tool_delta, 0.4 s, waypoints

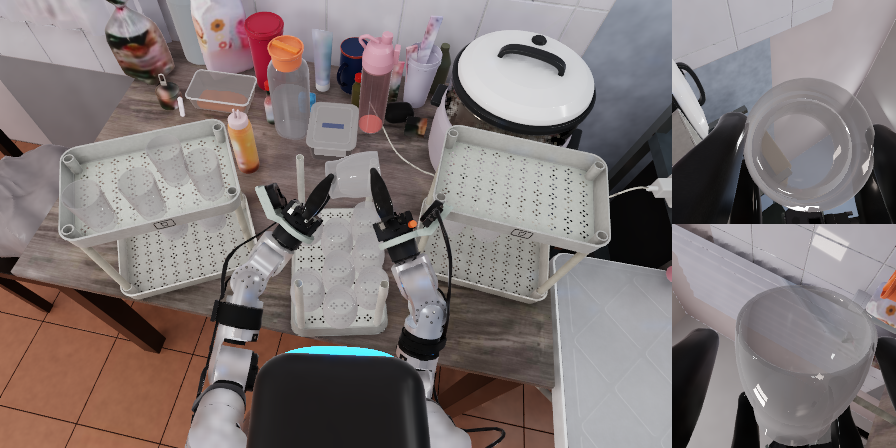R 74 553 405, -36 -39 85, 15 87 47, 77. L 3 565 415, 60 -54 59, -12 -79 -60, 59. Camera 907, 2 86 51, 100 -2 0

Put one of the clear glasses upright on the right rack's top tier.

R497503513499501500499 L500500500500499501486
